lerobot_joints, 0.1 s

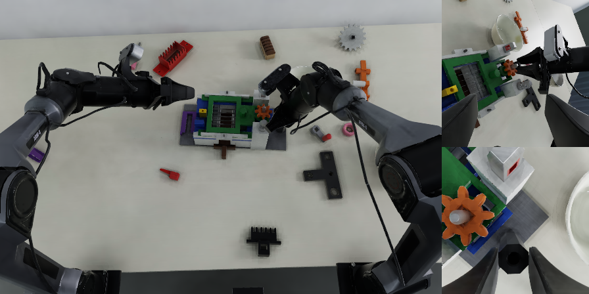R joints 21 110 -70 5 38 -22, 387 -150 87, 26 14 -95, 62 -78 6, 26. L joints -3 101 -65 -75 60 56, 374 89 217, 24 -85 -48, -42 -53 74, 60. Camera -17 -1 830, 40 1 -92, -2 -100 -2
{"right_j1.pos": 21.2, "right_j2.pos": 109.7, "right_j3.pos": -70.4, "right_j4.pos": 4.5, "right_j5.pos": 38.5, "right_j6.pos": -22.5, "right_grip.pos": 26, "left_j1.pos": -3.1, "left_j2.pos": 100.9, "left_j3.pos": -65.0, "left_j4.pos": -75.2, "left_j5.pos": 60.3, "left_j6.pos": 56.2, "left_grip.pos": 60}

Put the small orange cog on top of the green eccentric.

{"right_j1.pos": 24.9, "right_j2.pos": 108.5, "right_j3.pos": -69.1, "right_j4.pos": 2.9, "right_j5.pos": 38.2, "right_j6.pos": -17.8, "right_grip.pos": 0, "left_j1.pos": -3.1, "left_j2.pos": 100.9, "left_j3.pos": -65.0, "left_j4.pos": -75.2, "left_j5.pos": 60.3, "left_j6.pos": 56.2, "left_grip.pos": 60}
